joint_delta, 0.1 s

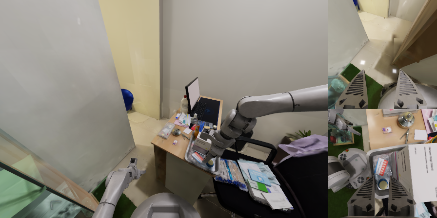R joints 78 -66 -150 -131 95 -54 -11, 370 -246 78, 11 9 -99, 79 -61 3, 54. L joints 68 1 0 -102 -1 56 1, 416 237 -217, 46 1 -89, 0 -100 -2, 119. Base. Camera 49 24 642, 84 0 -54, 0 -100 1

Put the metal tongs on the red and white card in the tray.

R482528519510530512484501
